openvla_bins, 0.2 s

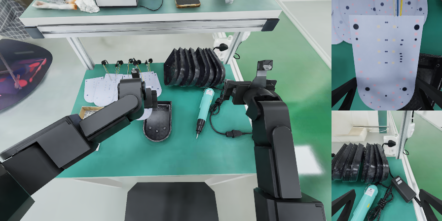R 258 -98 505, 1 -61 80, 100 -1 -2, 99. L -102 -23 589, -3 24 97, 100 -8 6, 91. Base. Camera 581, -1 -50 -87

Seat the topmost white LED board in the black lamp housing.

128 128 128 128 128 128 253 161 151 119 131 130 125 216 128 128 128
